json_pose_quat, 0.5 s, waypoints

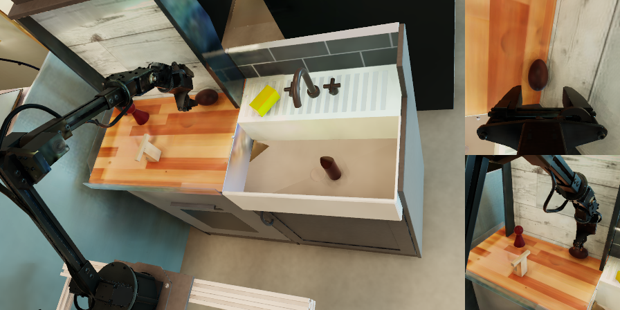R 431 12 187, 43 7 -90, 88 19 43, 55. Camera 21 -500 792, 34 49 -80, 23 -87 -43
{"arm": {"position": [0.431, 0.012, 0.187], "rotation": [0.149, 0.614, 0.757, 0.166], "gripper": 0.055}}

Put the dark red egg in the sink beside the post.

{"arm": {"position": [0.444, 0.020, 0.124], "rotation": [0.142, 0.624, 0.751, 0.164], "gripper": 0.056}}
